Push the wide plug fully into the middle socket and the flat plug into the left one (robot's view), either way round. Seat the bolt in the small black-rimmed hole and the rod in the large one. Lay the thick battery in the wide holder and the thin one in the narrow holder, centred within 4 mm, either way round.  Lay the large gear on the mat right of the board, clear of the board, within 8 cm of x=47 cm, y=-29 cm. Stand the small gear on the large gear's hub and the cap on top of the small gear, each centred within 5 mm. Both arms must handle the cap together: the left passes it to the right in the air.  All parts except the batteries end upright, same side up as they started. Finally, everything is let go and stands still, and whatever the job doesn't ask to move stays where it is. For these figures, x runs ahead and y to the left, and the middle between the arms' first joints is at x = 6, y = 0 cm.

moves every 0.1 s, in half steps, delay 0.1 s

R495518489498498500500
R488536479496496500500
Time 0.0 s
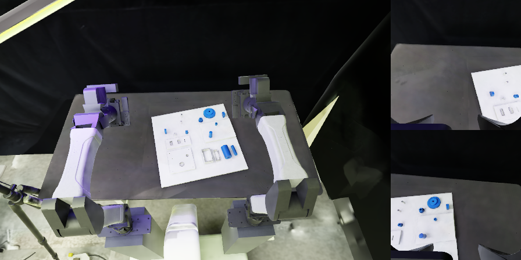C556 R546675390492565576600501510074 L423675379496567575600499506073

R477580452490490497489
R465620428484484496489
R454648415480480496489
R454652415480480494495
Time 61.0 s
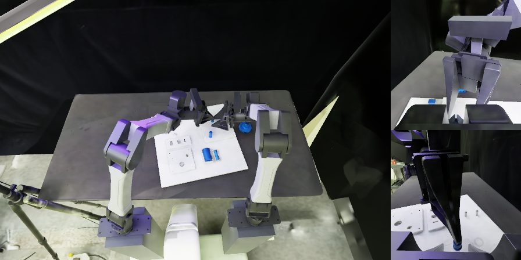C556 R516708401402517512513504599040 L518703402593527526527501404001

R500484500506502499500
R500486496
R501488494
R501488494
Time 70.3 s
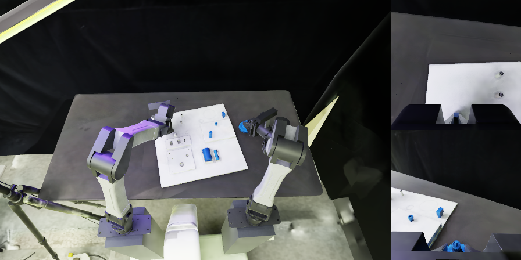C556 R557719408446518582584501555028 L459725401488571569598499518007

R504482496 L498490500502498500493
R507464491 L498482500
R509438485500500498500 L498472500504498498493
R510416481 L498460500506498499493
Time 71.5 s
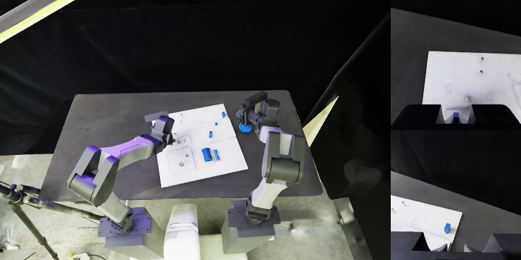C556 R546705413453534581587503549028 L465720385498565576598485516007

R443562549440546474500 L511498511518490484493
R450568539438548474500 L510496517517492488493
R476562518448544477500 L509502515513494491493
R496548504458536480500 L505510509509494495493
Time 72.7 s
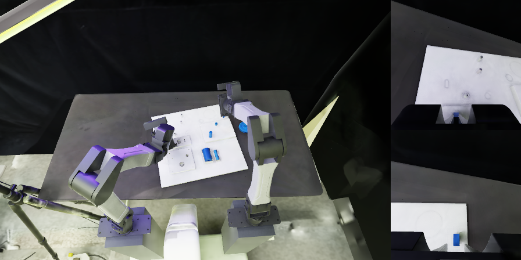C556 R533717423484570570598501522028 L467723385499559581595476518007

hold
hold
R496500498
R496500500
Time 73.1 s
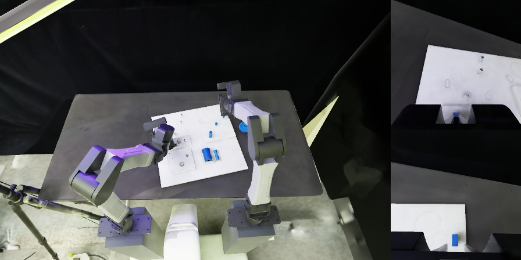C556 R533717423485570570598501521028 L467723385499559581595476519007

hold
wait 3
R497514506 L504500502
R497528514500496500500 L508500503
R494540518 L502502498
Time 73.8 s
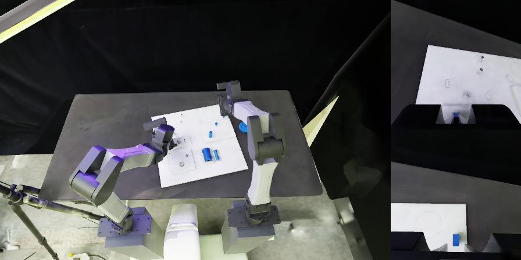C556 R533718423484570569598501521028 L467723385499559581595476519007

R494544522 L499504494
R496524520504496500500 L493506491
R496504518506496501500 L487504487
R496492516508496501500 L488506483
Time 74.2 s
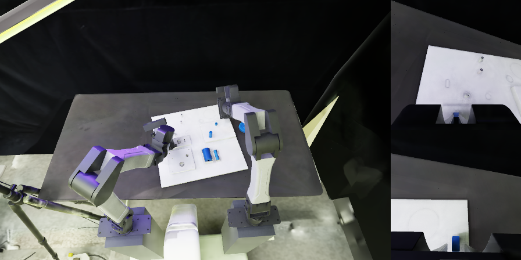C556 R533725424485573567598501521028 L467723384499558582595475519007

R496488516508496501500 L490506481
R497490514508496501500 L492508483495502506493
R497490512506496501500 L492510483495500508493
R497492510506496501500 L493510487491500515493
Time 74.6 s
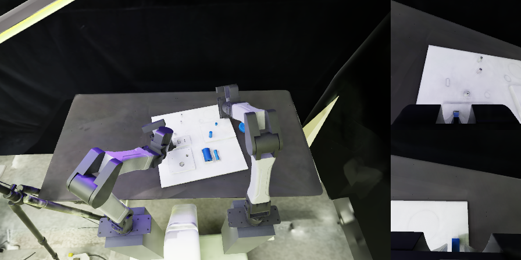C556 R532724425484571568598500522028 L467723383500556583595474518007

R497496506 L495512489486498523493
R500498504 L497514494479498528493
L500518498475498530493
L494516499480498524493
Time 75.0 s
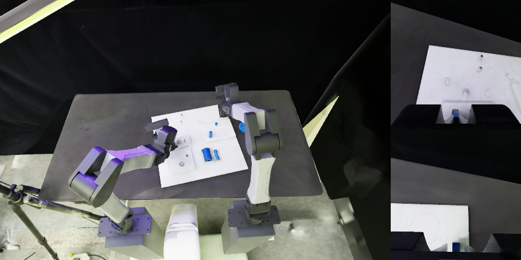C556 R532724426483570569597500524028 L468723383495559581596480520007

L488516495484498519493
R502502498 L485516491487500513493
L489514491489500511493
L491514493489500509493
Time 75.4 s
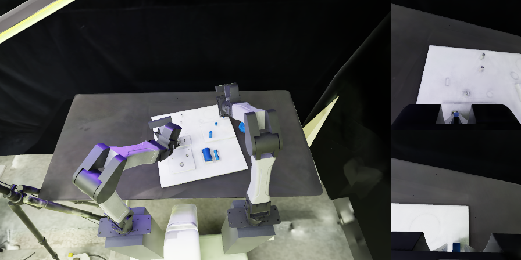C556 R532724426483570570597500524028 L468723384491561578597486522007

L491514493491500509493
L493514493491502507493
L493514493493502505493
L493514493493502505493
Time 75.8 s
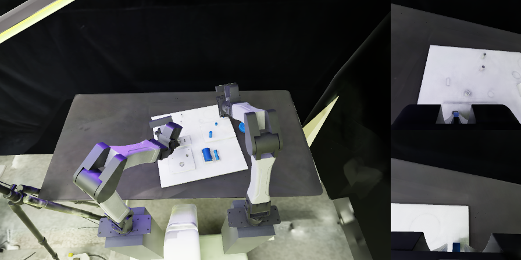C556 R532724426483570570597500524028 L468723384490563577597488522007

L495512491496502504493
L497512492496502504493
L497510492
L497508492
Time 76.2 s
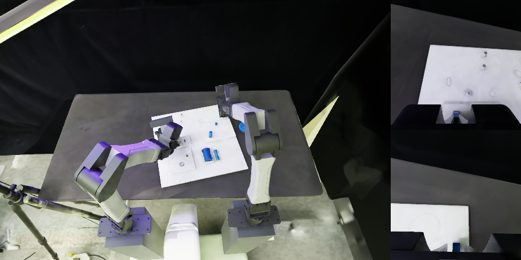C556 R532724426483570570597500524028 L467724384489563577597490522007

L497508492
L499506492
L499506492
L497506494
L497506494
L497506494
L499506492
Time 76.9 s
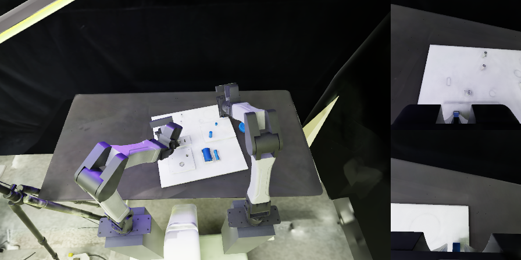C556 R532724426483570570597500524028 L467724384490563577597490521007

L499506492
L499504494
L497504494
L497504494
L497504494
R500502498500500500472 L499504494
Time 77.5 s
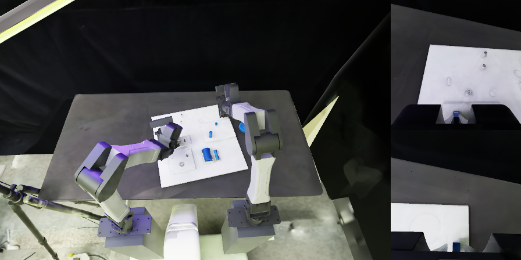C556 R532724426483570569597500524028 L467724384490563577597490521007

R500502500500500500472 L499504494
R500500500500500500486 L497504494
R500502500500500500490 L497504494
R500500500500500500490 L497504494
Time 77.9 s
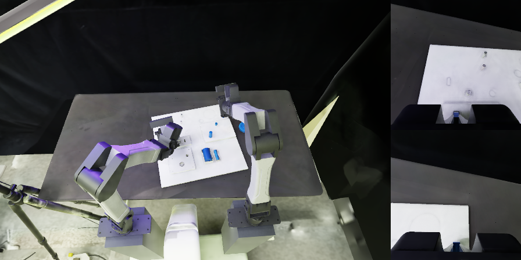C556 R532724426483570569597500524009 L467724384490563577597490521007

R500502500500500500490 L497504494
R500492500 L498508496489498511493
R500484500502500500490 L500514496482498520493
R500472500504500500490 L502514500480498518493
R500462500506500501490 L502516500481498512493
R480450494506504501490 L500512500484498504493
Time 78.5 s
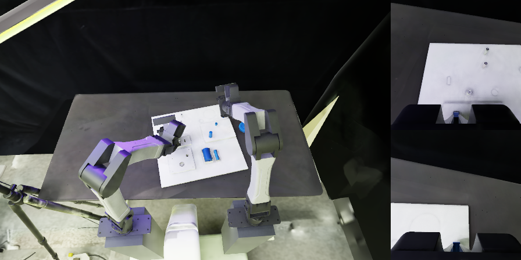C556 R532724426483570569597500524009 L467725384486567573597497522007

R461440488504510502490 L500512500484500500493
R418428480504518502490 L502510500488500499493
R384420477506526503490 L504510500492500499493
R370436473508532503490 L504508500
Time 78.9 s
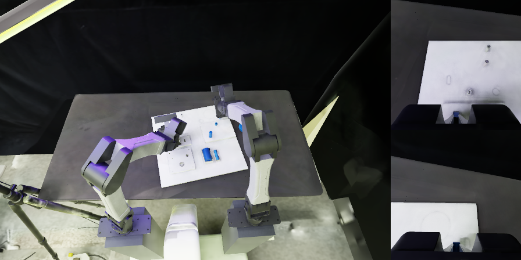C556 R524721423485572568598500521009 L468725384485570569598499522007

R376458470506538505490 L504508500500498500493
R416488476504538504490 L504504502
R449514485500536502490 L502502502
R486538495498530500490
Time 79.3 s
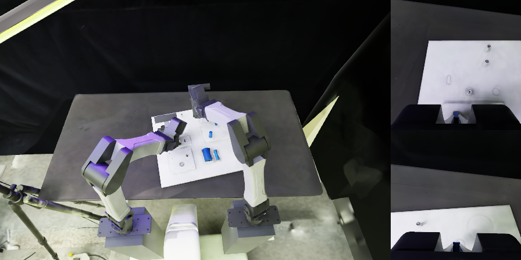C556 R499716417491570571599502511009 L468725384485571569598499522007

R508548501498522498490
R512536503502514498490
R508524505504510500490
R503514506504506502490
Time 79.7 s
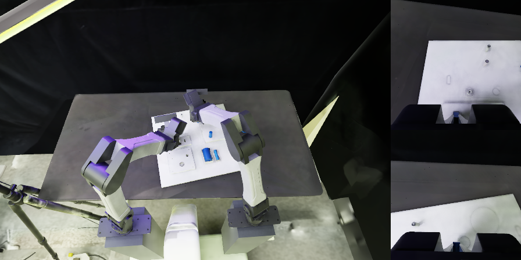C556 R500722417498572570600500503009 L468725384485571569598499522007

R501506508506504503490
R501502506504504502490
R500502504
hold
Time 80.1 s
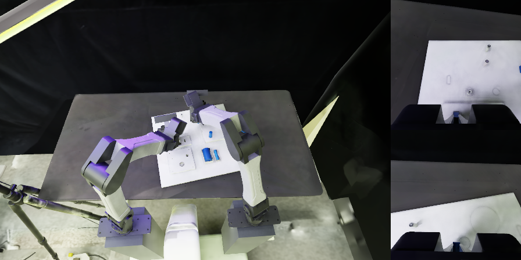C556 R500723417498571570600500502009 L468725384485571569598499522007

R502502504
R502502504
R502504502
hold
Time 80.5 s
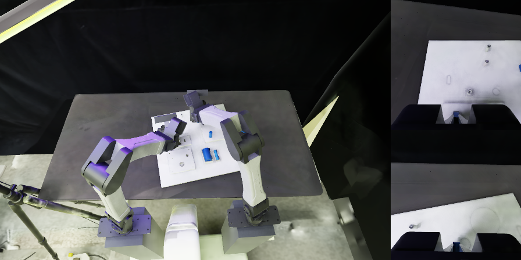C556 R500723418498570571600501501009 L468725384485571569598499522007

hold
hold
hold
R500502498500500500517
R500500498500500500517
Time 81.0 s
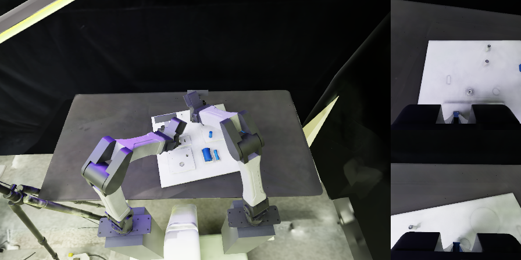C556 R500724418499570571600501501009 L467725384485571569598499522007

R500500498500500500516
hold
hold
hold
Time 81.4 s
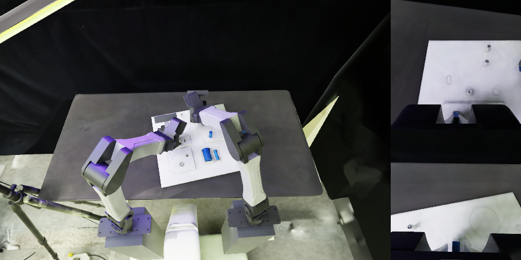C556 R500724417499570571600501501026 L468725384485571569598499522007

hold
R501480492 L501498508
R502462484 L503494514
R502438474 L503494514500498500517
R503412464 L505496511500500500517
R508396461 L506480501502500498516
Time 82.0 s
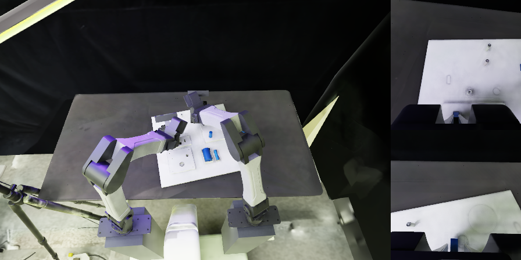C556 R501722416500571570600500500026 L467726383483573567598502522016

R512394461506496503500 L516456504511500493500
R550418457510492503500 L519436488511500493500
R587444450512486501500 L520416478513500493500
R625460438516478500500 L522398484517498492500
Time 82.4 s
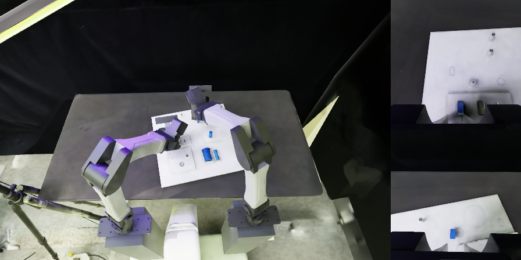C556 R504710410498569573600502501026 L466726378482577562598506520024

R641454449526474502500 L528386501525494486500
R637440457534468505500 L551398551530496485504
R624428464541462508500 L575412598534500481500
R618426467544458506500 L603432646536506479505
